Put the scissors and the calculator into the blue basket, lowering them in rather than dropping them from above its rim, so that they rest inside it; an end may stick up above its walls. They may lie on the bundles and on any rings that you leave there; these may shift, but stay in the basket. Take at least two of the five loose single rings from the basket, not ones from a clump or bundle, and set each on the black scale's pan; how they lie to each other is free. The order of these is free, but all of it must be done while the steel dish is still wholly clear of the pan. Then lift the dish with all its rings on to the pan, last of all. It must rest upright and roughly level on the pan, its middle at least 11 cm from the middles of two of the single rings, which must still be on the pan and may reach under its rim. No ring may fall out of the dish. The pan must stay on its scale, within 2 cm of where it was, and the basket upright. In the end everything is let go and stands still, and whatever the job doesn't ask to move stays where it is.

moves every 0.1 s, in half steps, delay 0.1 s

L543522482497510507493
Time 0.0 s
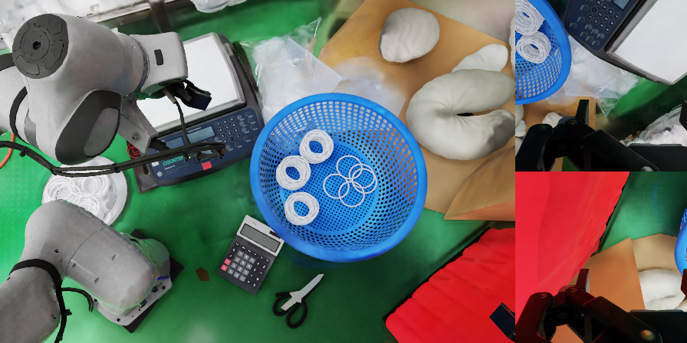C572 R609666237524590536419498558089e510616127 L466660345529587540421498562088e388617216

L587544466493522511493
L627562451489530516487
L651572448487536517493
L658574448487536517486
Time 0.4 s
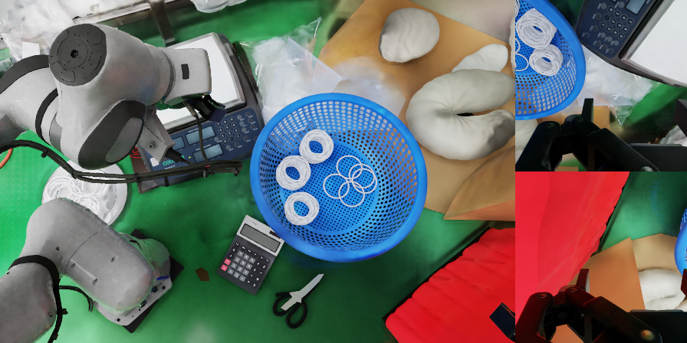C572 R609666237524590536419498558089e510616127 L476666340527590535428495569077e388614221

L660574449486534518493
L661568451486532518487
L663566452486532518493
L665566451484534520485
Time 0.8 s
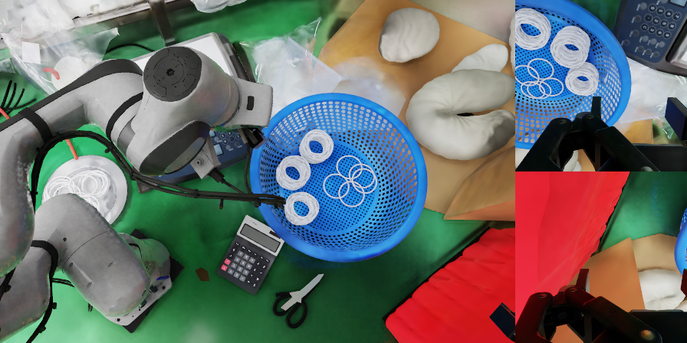C572 R609666237524590536419498558089e510616127 L497678331523594525443492582064e394602235

L667568450484534520490
L668570451484534520486
L668570451484534520492
L670572450484534520486
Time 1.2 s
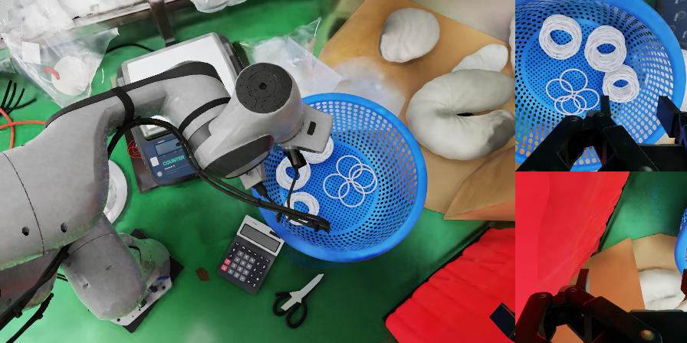C572 R609666237524590536419498558089e510616127 L518688323516597516459492591048e410593251

L671572452484536520492
L668574451484538520487
L664576453485538521493
L649588459486536523488
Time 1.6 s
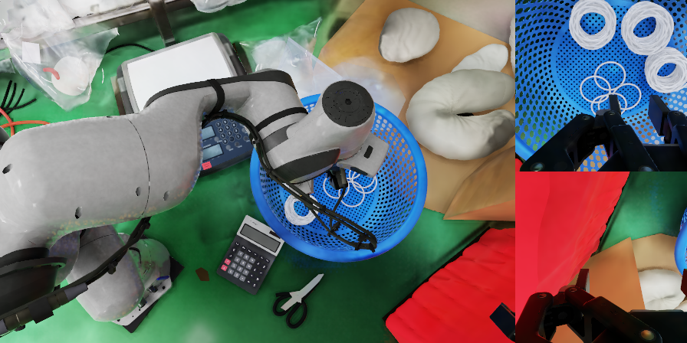C572 R609666237524590536419498558089e510616127 L541699314510599507476496597033e432591266

L638602463488536522493
L610620476492526517495
L585632485496516512500
L558640494499508506500
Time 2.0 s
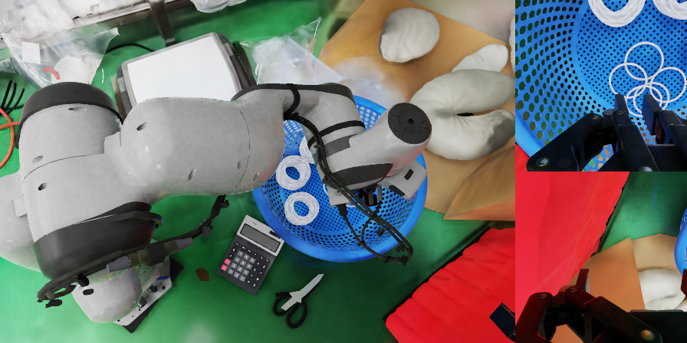C572 R609666237524590536419498558089e510616127 L558715308502600500492500600023e453597278

L542642499
L530632502
L524620504
L520600506
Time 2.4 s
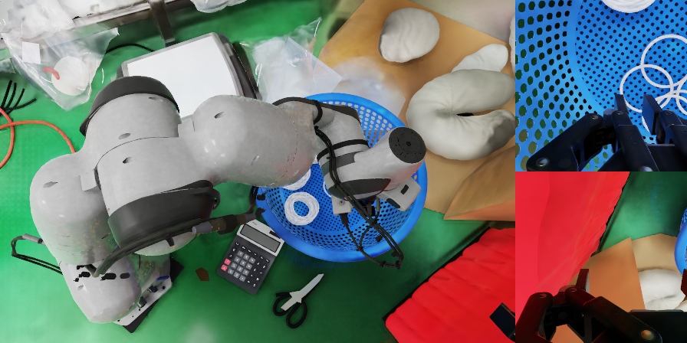C572 R609666237524590536419498558089e510616127 L563737306500600498494502600024e467605285

L519582507
L519550507
L516522507
L516502507
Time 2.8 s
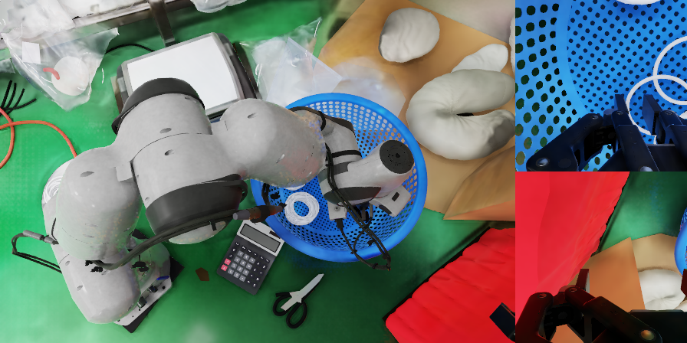C572 R609666237524590536419498558089e510616127 L563750306499600497494502600024e473611289

L514492508
L511490507
L509492506
L507494503
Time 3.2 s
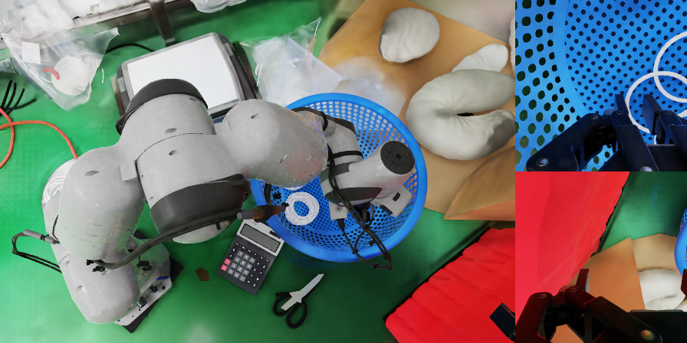C572 R609666237524590536419498558089e510616127 L564751307500600498494502600024e474612289

L504496502
hold
hold
hold
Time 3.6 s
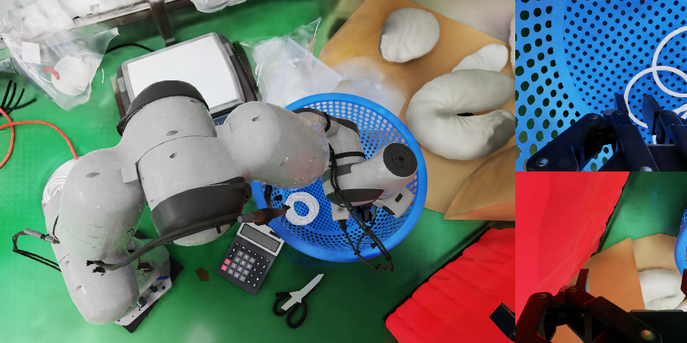C572 R609666237524590536419498558089e510616127 L565750307500600500494500600024e475612288

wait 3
L501504497
L502510496
L504512495
L504516495
L504520495
L503524498
L504526500
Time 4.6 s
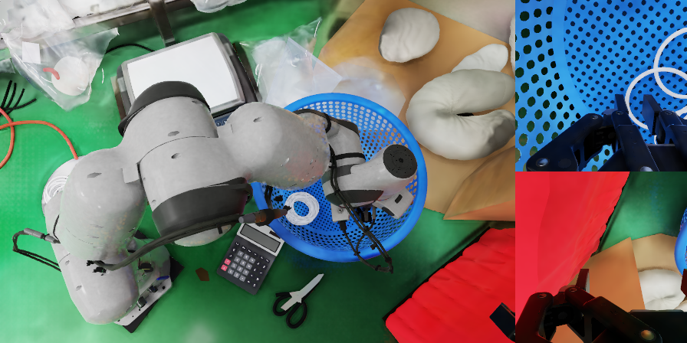C572 R609666237524590536419498558089e510616127 L565751307500600500494500600024e475612288

L504526500
L504526500
L506526499
L507526500
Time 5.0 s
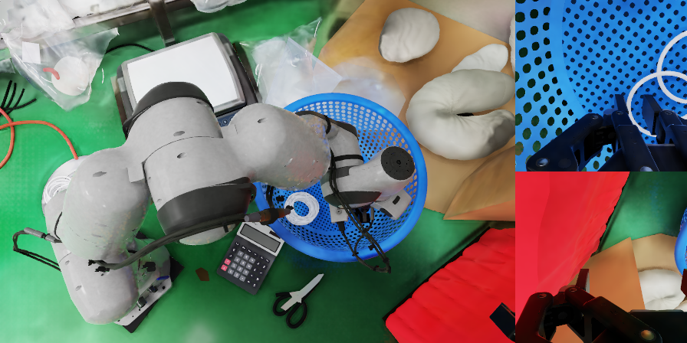C572 R609666237524590536419498558089e510616127 L565754307500600500494500600024e476613289

L507526500
L507526500
L507526500
L500500500
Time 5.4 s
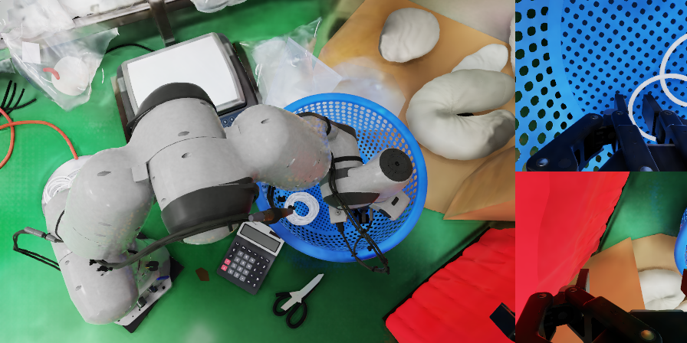C572 R609666237524590536419498558089e510616127 L565755307500600500494500600024e477614289

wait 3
L500500500500500500476
L500500500500500500476
L500500500500500500478
L500500500500500500487
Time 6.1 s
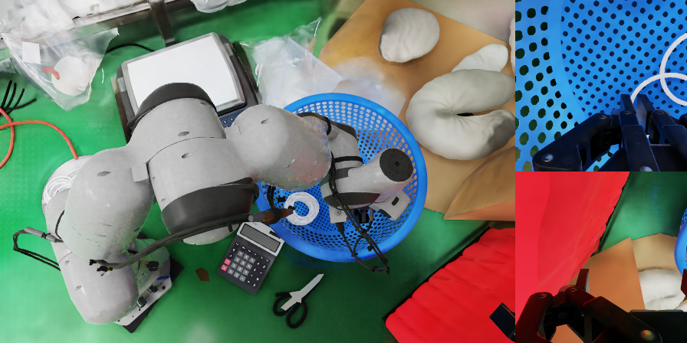C572 R609666237524590536419498558089e510616127 L565755307500600500494500600009e477614289

L489496490500500500495
L478492481500500500495
L471486473500500500495
L465478467
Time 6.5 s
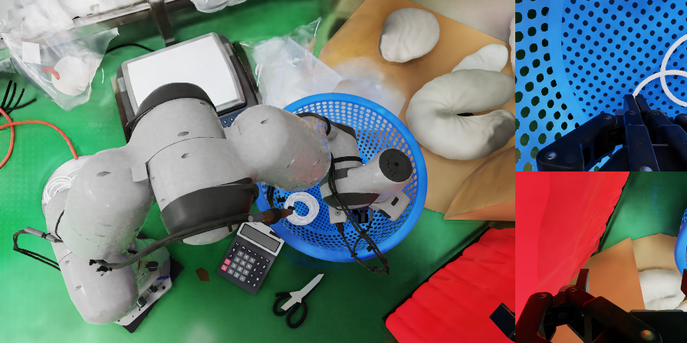C572 R609666237524590536419498558089e510616127 L564755306500600500494500600005e476614289

L471450473
L478424481
L484386486
L481358488
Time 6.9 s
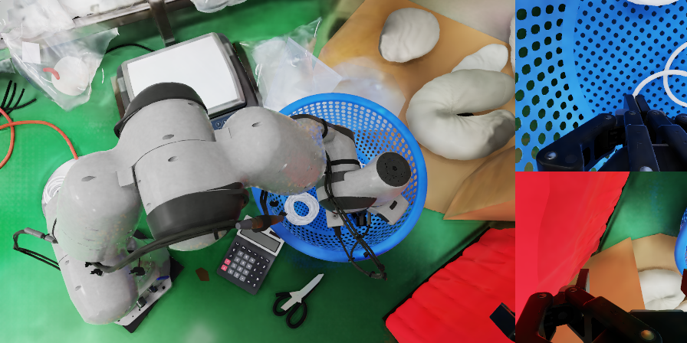C572 R609666237524590536419498558089e510616127 L563750304501600502495499600005e473610286

L477338486
L475332487
L475332487495502503495
L477336486493502504495
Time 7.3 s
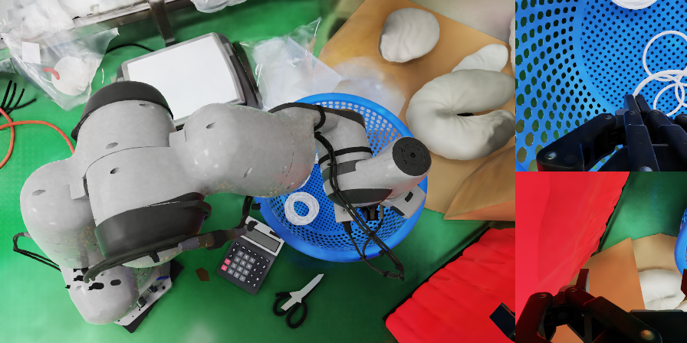C572 R609666237524590536419498558089e510616127 L563728304501600503493497600005e463602281

L482386486493504504495
L486434485493504504495
L489478486492504503495
L491500486490504504495
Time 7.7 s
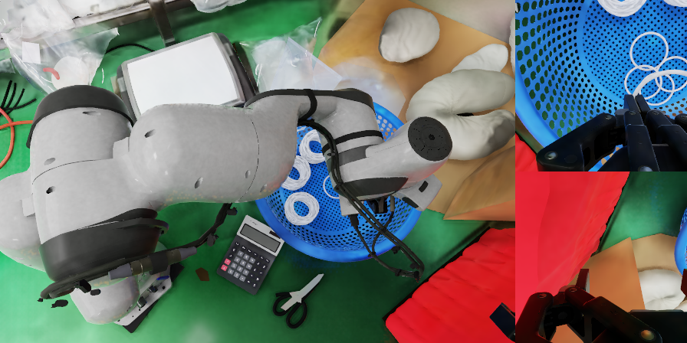C572 R609666237524590536419498558089e510616127 L562710304501600504493496600005e454596276

L493506488490504504495
L493506488490504504495
L495504489495502503495
L497502492
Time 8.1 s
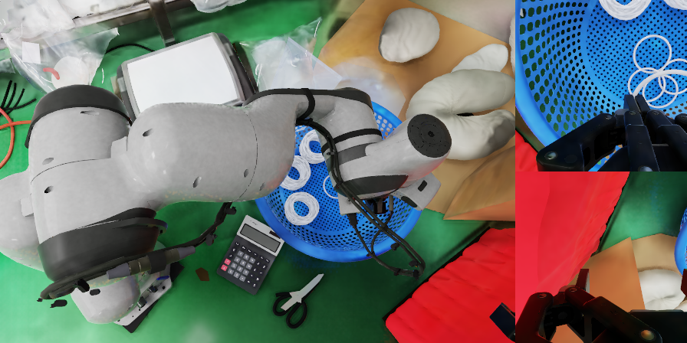C572 R609666237524590536419498558089e510616127 L561710303500600501494499600005e454596276

L501500494
hold
hold
L502498503
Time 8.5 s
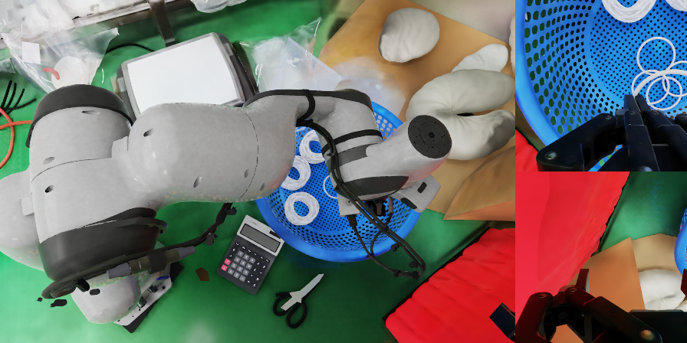C572 R609666237524590536419498558089e510616127 L560710302500600501494499600005e454596277

L502498503
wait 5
R456522509495504503494 L464488532
R409546517489508509494 L427476565500498500495
R369566525485512514490 L393474593500490500495
R347572527485516514494 L366476606499484498495
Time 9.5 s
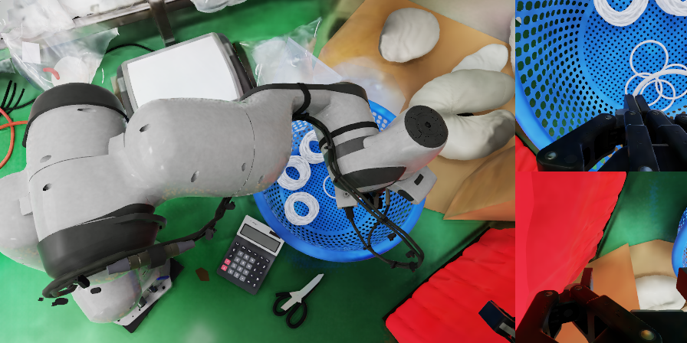C572 R603670238522592533420498560082e510617126 L557709308499600500494500600005e452596277

R342572523485516514490 L353482604501480497495
R343572521485518514494 L350488596501478497495
R345572520486518516490 L353492592503476498495
R346572521486518516494 L358494589502476496495
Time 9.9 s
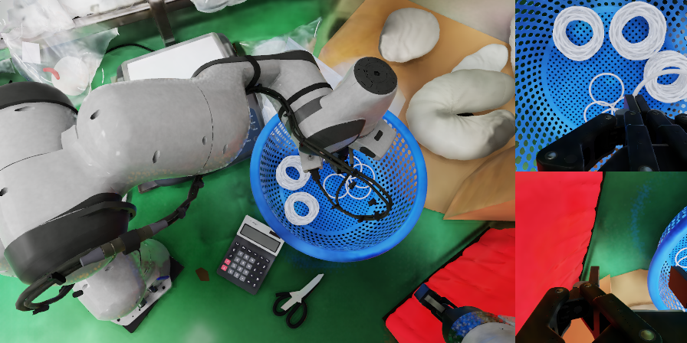C572 R580681243518596523424499565070e509620124 L538708326498600499483501599005e443593276

R346574521485518517489 L362496592502476496495
R347576523482518516494 L364496592504476495495
R345578524480518517489 L365498594504476495495
R344578527478518518494 L368498595504476495495
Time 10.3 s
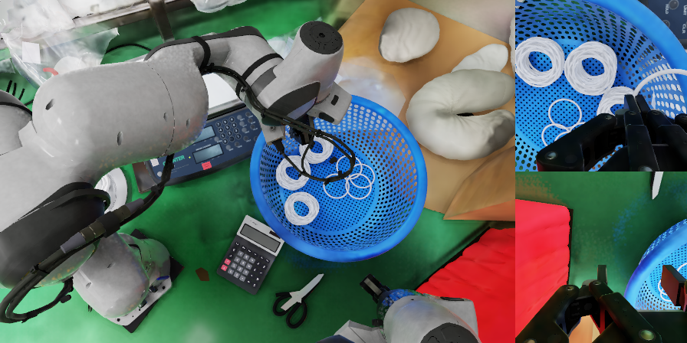C572 R558692247513598516429498571058e512619123 L518707342497600498471501596005e436591274

R353588529478518518488 L371498595504478495495
R363596534481516519494 L372498597506478494495
R397612532489512512495 L373500599506478494495
R425626528496508505500e515426606 L373500599507478496495
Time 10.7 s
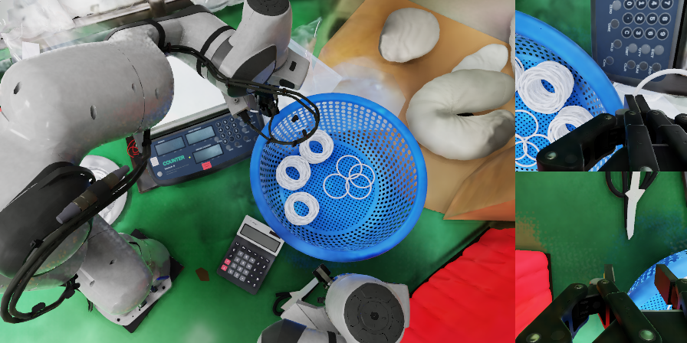C572 R538705249508599507435500576046e516611129 L499707358498600497459502591005e431591275

R455638519500506500500e510432614 L380512594506478499495
R475644509502504496500 L388522592506480499495
R490604504 L418552573506488499495
R495564503 L444578557506494501495
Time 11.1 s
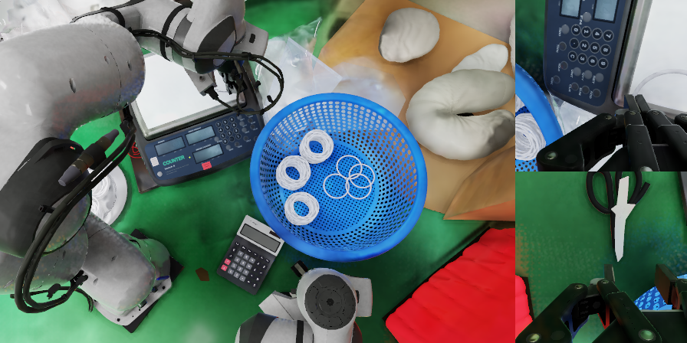C572 R532724251510599507435501576046e518602142 L480708371500600497448503585005e429591278

R493528507500506504500 L474582533
R493510511502506503500 L492578517
R495502510502506503500 L500552507
R495500510 L500526504
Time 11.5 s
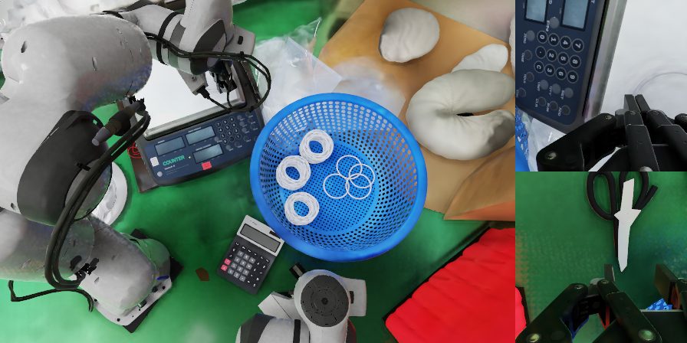C572 R531729251510599506436501577046e519599149 L475719376499600497446502584005e432593284

R495500508 L501508502505502497495
R496500505 L501500502505502497495
R496500505 L501498502505502497519
L500498500505500497519
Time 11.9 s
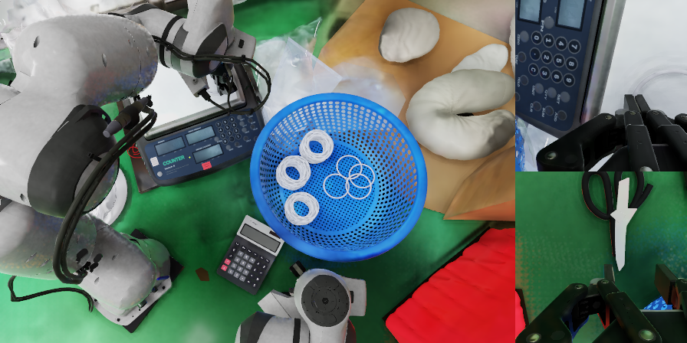C572 R531729252509599507437500578046e519599150 L475721377499600497447502585005e434593286

Re489504497 L501476497505500497518
Re488506496 L499456494503500498509
L506414487
R503498498 L511380476
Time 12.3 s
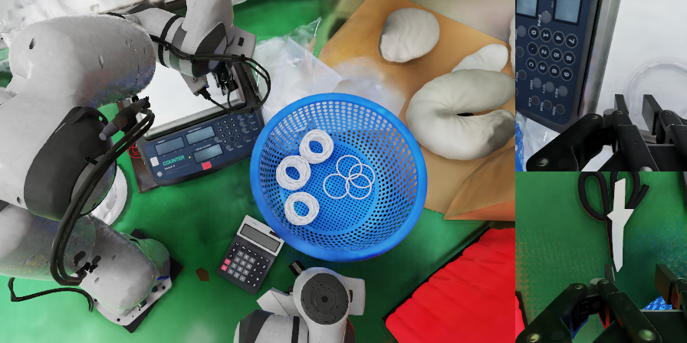C572 R530730252508599507438500579046e518599150 L476718378500600500447500585024e433593285

R503498498 L508398476
R503498498 L504430481
R503498498 L498468485
R502498496 L495492489497496507500
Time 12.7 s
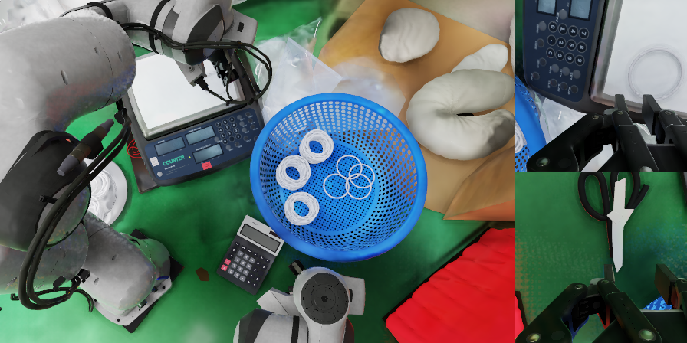C572 R531730252508599507438500578046e517599151 L478705376503600501448501586023e428591278

R502498496 L496502490497496507500
R502498496 L495502492497496507500
R502498496 L497500495499498506500
R501500494
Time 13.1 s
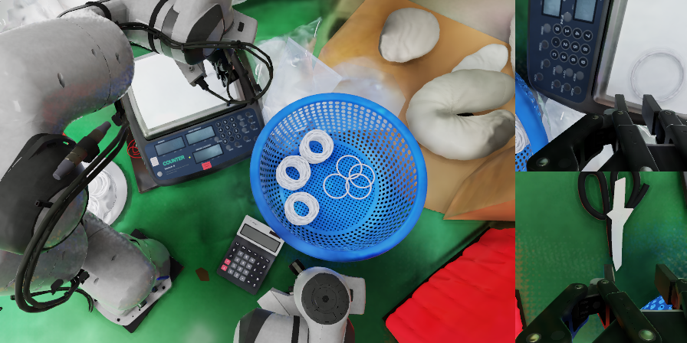C572 R531729252508599507437500578046e517599150 L477705375502600500447501585023e428591277

R502500496
hold
hold
hold
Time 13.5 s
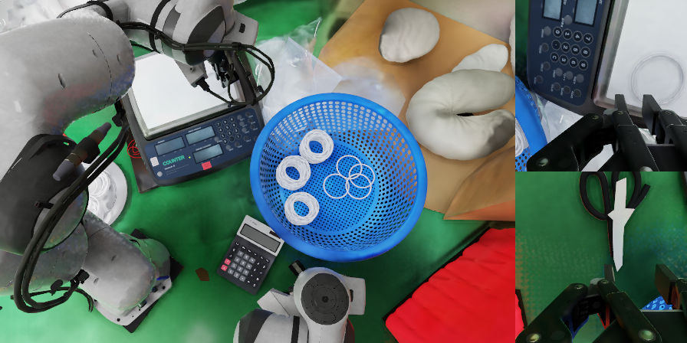C572 R531729252508599507437500578046e517599150 L477705375500600499447500585023e428591277

hold
hold
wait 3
R502540499502498499500 L543504471500510500500
R505578497502498496500 L587506439500520500500
